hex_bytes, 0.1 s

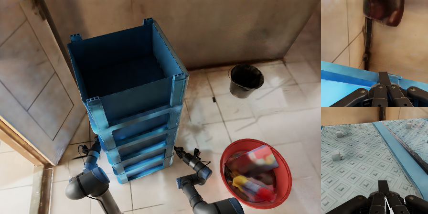R 143 1549 650, -69 20 69, 8 98 -19, 0. L -420 1626 785, 13 18 97, -15 -97 20, 0. Camera 1845, 2 84 54, 100 -3 0

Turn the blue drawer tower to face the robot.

7E48027F380781A807FFD7FF80A81F8007E0809FFF
